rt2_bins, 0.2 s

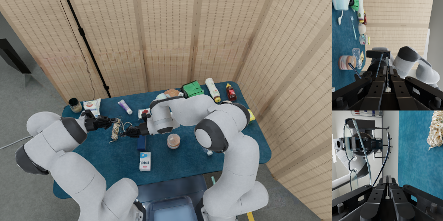R 399 250 188, -9 97 -22, 2 -22 -98, 1. L 463 297 244, 10 -99 5, 0 5 100, 3. Camera -126 19 1161, 57 -2 -82, -6 -100 -2

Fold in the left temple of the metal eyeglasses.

0 136 129 135 128 128 128 255 128 128 128 128 128 128 255
